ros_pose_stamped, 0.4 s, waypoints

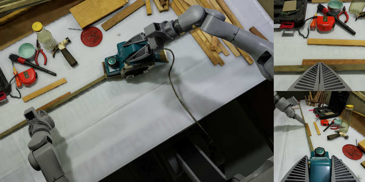R 651 47 157, 23 79 -57, 96 -29 -2, 60. L 649 511 29, 59 -1 -80, -1 -100 0, 0. Camera 221 261 1381, 21 -13 -97, -51 -86 0
right_pose: {position: {x: 0.6510, y: 0.0470, z: 0.1572}, orientation: {x: -0.715, y: -0.525, z: -0.366, w: 0.282}}
right_gripper: {position: 0.0600}
left_pose: {position: {x: 0.6491, y: 0.5107, z: 0.0288}, orientation: {x: 0.950, y: -0.002, z: 0.313, w: 0.002}}
left_gripper: {position: 0.0000}

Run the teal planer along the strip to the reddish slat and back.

right_pose: {position: {x: 0.6529, y: -0.0056, z: 0.1581}, orientation: {x: -0.716, y: -0.522, z: -0.369, w: 0.280}}
right_gripper: {position: 0.0234}
left_pose: {position: {x: 0.6470, y: 0.5109, z: 0.0258}, orientation: {x: 0.951, y: -0.002, z: 0.309, w: 0.002}}
